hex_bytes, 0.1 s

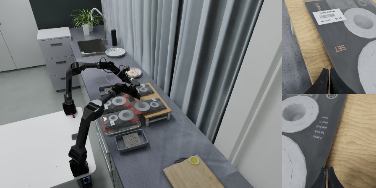R -26 842 1157, 52 66 54, 64 12 -76, 0. L -84 842 1319, 76 64 -15, 0 -23 -97, 0. Camera 977, 0 59 81, 100 0 0

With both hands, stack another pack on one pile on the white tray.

7EC7FE812800800800FFF7E5801815800800800FFF
